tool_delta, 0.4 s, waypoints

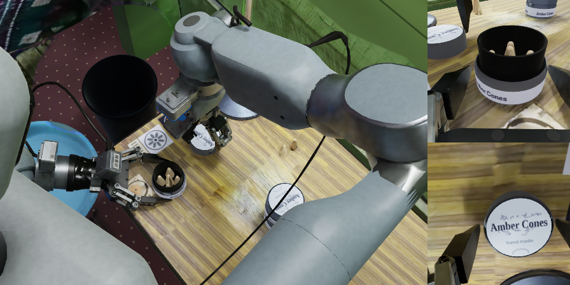R -18 943 485, 0 100 0, -72 0 69, 77. L -87 946 393, 96 27 3, 3 0 -100, 77. Camera 960, 0 89 45, 100 0 0

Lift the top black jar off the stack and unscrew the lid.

R499500474500500501501 L502499462500500500501
